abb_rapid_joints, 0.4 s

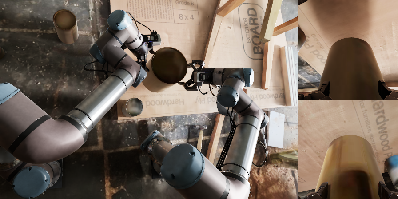R joints 46 -97 120 -94 -55 -119, 440 -331 200, 22 60 -77, -94 35 0, 88. L joints 47 -64 91 -134 -126 62, 497 -178 198, -22 -60 -77, 94 -34 0, 88. Camera 185 97 1118, 14 -27 -95, -3 -96 27
T_ROB_R: MoveAbsJ [46.0,-97.4,119.9,-94.3,-54.8,-119.0], vmax, fine, tool0;
T_ROB_R: g_MoveTo 87.5;
T_ROB_L: MoveAbsJ [47.4,-64.3,91.3,-134.2,-125.6,62.2], vmax, fine, tool0;
T_ROB_L: g_MoveTo 87.6;

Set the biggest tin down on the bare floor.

T_ROB_R: MoveAbsJ [52.2,-101.6,119.2,-93.3,-52.9,-111.9], vmax, fine, tool0;
T_ROB_R: g_MoveTo 87.6;
T_ROB_L: MoveAbsJ [51.1,-69.8,92.7,-128.1,-126.9,66.7], vmax, fine, tool0;
